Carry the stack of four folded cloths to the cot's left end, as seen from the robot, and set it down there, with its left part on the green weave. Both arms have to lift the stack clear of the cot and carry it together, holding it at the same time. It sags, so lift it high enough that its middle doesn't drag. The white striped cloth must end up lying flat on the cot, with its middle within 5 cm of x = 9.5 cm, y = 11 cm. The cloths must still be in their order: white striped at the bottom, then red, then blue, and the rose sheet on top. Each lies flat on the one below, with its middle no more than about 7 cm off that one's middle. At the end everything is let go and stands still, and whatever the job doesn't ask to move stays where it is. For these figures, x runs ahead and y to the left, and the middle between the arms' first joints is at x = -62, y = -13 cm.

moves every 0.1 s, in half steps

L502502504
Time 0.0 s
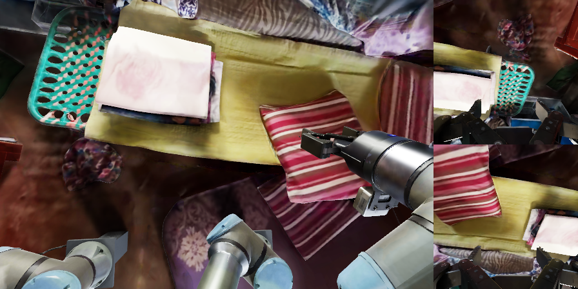C579 R565603274499587549400501496088 L393607272500588547400500499088

L509504515496502498500
L520510531490506497500
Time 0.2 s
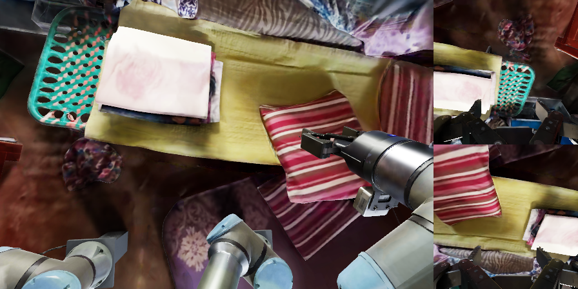C579 R565603274499587549400501496088 L394607273501589545400501499088

L530518548484510493500
L537528564478512491500
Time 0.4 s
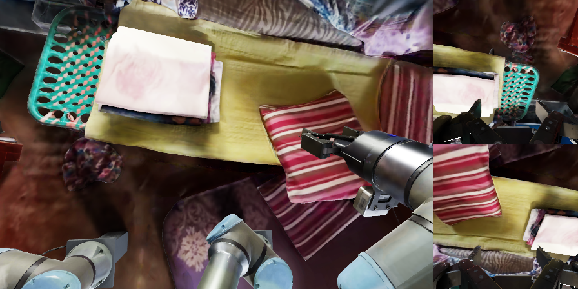C579 R565603274499587549400501496088 L396609278504591540400503503088

L542538582477512487500
L545546598473514485500
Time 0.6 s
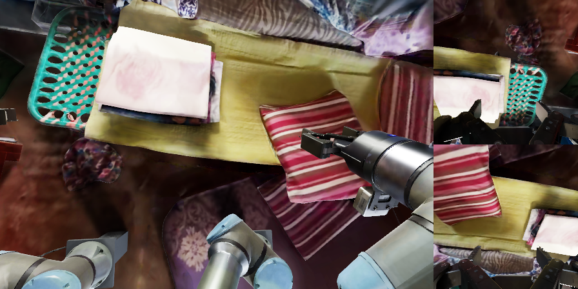C579 R565603274499587549400501496088 L400613285509594533400507506088

L542560608473514483500
L538574620471516478500
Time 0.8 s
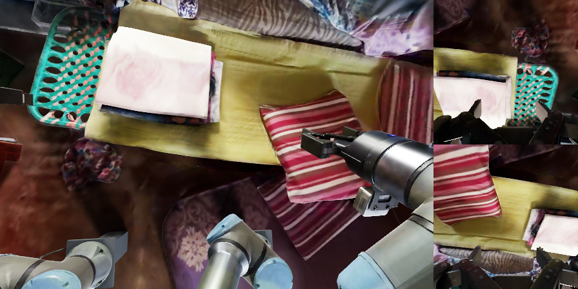C579 R565603274499587549400501496088 L404618295516596524401514510088

L533592626471514474500
L525606633474514469500
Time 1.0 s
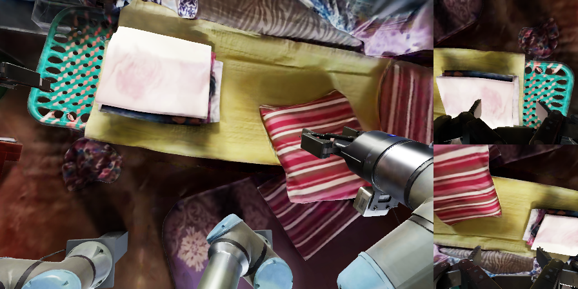C579 R565603274499587549400501496088 L407627307525596514403523512088

L515620633476510467500
L503630632478508465500
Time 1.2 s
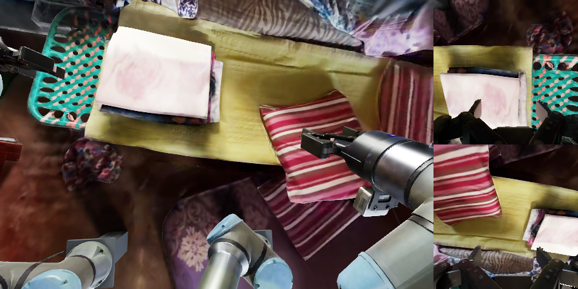C579 R565603274499587549400501496088 L408638319535593506407534513088

L493638626480506465500
L484642617482504463500
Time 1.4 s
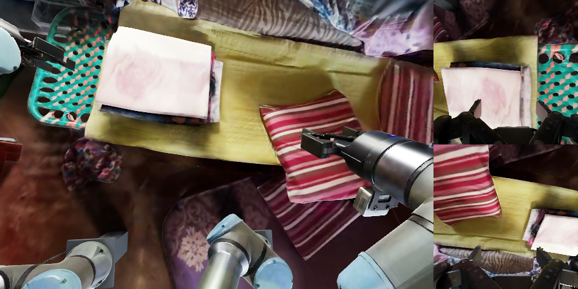C579 R565603274499587549400501496088 L407650330545589499412545512088

L479644603486502463500
L473640591488500465500
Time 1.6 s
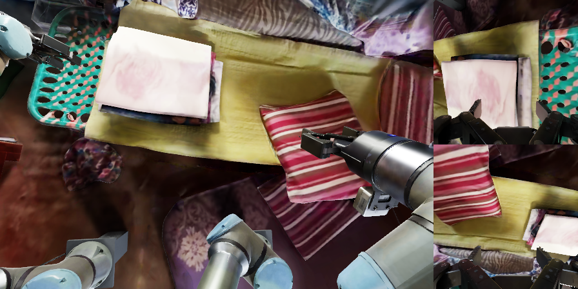C579 R565603274499587549400501496088 L405663339555583495417555510088

L470632575492498470500
L469618562493498474500
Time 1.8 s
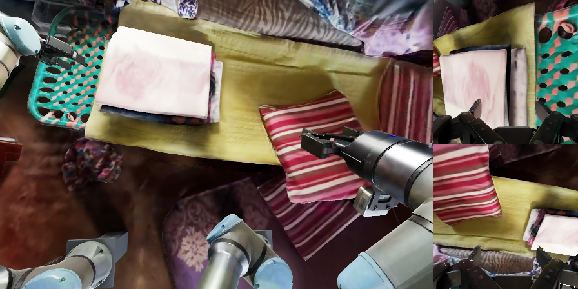C579 R565603274499587549400501496088 L402675346563578494423563508088

L474600545497496478500
L480574533499498484500
